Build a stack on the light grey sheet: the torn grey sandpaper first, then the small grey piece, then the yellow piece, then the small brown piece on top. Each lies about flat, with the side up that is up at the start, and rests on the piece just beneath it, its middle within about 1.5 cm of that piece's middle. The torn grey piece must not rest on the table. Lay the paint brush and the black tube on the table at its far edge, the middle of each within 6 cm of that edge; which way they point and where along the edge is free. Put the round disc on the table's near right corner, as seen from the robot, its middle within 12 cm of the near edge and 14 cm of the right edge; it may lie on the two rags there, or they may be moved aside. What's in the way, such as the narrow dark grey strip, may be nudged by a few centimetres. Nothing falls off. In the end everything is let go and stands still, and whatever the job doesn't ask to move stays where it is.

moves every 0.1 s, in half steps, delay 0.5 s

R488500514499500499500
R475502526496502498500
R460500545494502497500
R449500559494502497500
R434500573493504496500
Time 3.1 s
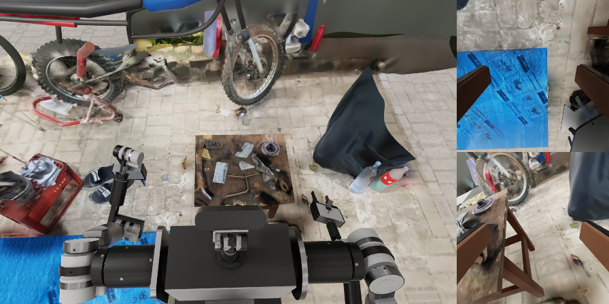C557 R617823398500536593593534487074e621805245 L383825412500600497600500501074e376802349

R425502584492504494500e362524605
R419498589492504494500
R419498589490504495500
R419498589490504495500
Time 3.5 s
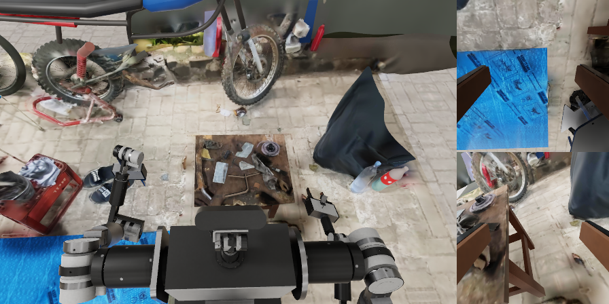C557 R609825407502540592594531485074e607810256 L383825412500600497600500501074e376802349

R418500591490504495500e436490604
R415498591490504495500e457490603
R419496589493504493500
R419498589492504494500
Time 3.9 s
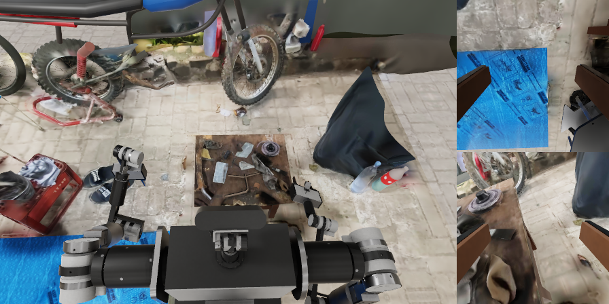C557 R593826425507547588595524479074e583813277 L383825412500600497600500501074e376802349

R417500589490502495500e470472608
R419498589490504495500e492476612
R425498590490504493500
R418496591490502493500
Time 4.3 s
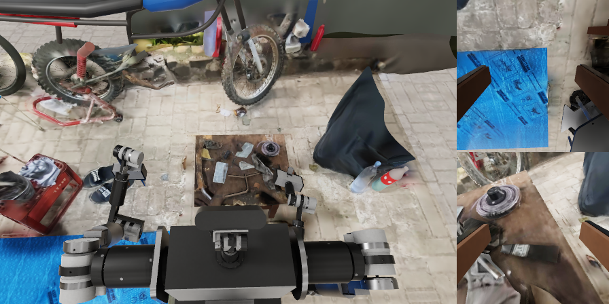C557 R576827444513553584595518474074e568810300 L383825412500600497600500501074e376802349

R419498589492504494500e500448623
R422496587492504494500e516442631
R432496588492502491500
R440502573492502494500
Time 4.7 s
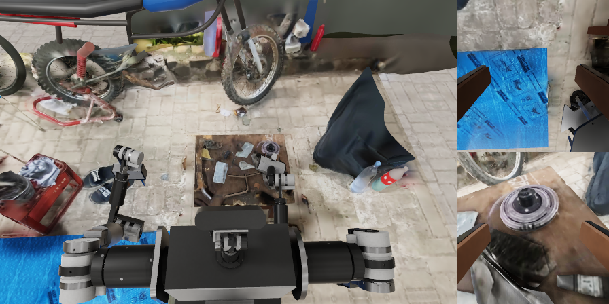C557 R559829463518560578595511470074e561802324 L383825412500600497600500501074e376802349

R450500561494502497500
R466514540496502496500e507416581
R485518522e508434558
R498508513
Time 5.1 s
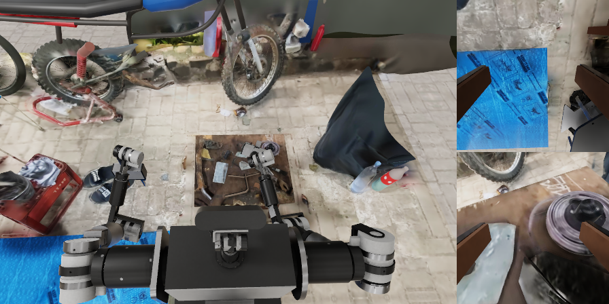C557 R542830481523565573594504466074e559788349 L383825412500600497600500501074e376802349

hold
hold
hold
R499512501497498500500
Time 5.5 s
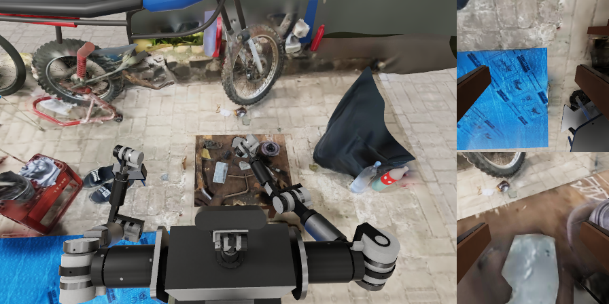C557 R534834490526567570594500465074e559772366 L383825412500600497600500501074e376802349

R499522501496496501500
R501524501496494501500
R501530501497494500500
R501528501497494500500
R501522501
